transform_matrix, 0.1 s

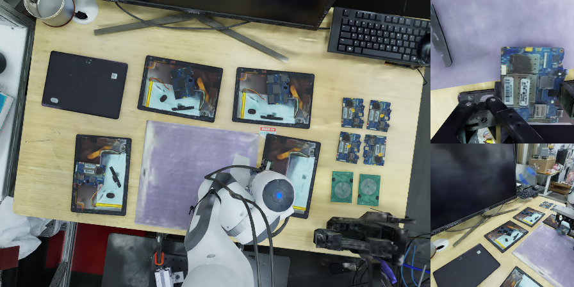R 419 -146 32, -2 1 -100, 98 -18 -2, 65. Camera 522 1 1103, -1 0 -100, 13 -99 0
matrix: 0.176 0.984 -0.024 0.419 0.984 -0.176 0.005 -0.146 0.001 -0.024 -1.000 0.032; gripper: 0.065

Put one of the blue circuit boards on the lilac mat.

matrix: 0.013 1.000 0.001 0.406 1.000 -0.013 0.002 -0.080 0.002 0.001 -1.000 0.040; gripper: 0.045
